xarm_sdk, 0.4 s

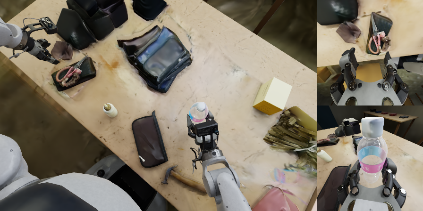R 458 12 186, 56 81 -18, 82 -57 1, 67. L 248 634 167, 26 -2 -97, -11 -99 -1, 77. Camera 240 11 891, 20 18 -96, 67 -74 0
right.set_servo_cartesian([457.7, 11.6, 186.3, 175.4, -79.6, 60.0])
right.set_gripper_position(475)
left.set_servo_cartesian([248.1, 633.9, 166.7, -179.7, -15.1, -6.4])
left.set_gripper_position(541)

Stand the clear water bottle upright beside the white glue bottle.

right.set_servo_cartesian([417.4, 129.7, 178.9, 179.9, -84.9, 67.6])
right.set_gripper_position(354)
left.set_servo_cartesian([248.0, 633.8, 166.6, -179.7, -15.1, -6.5])
left.set_gripper_position(547)
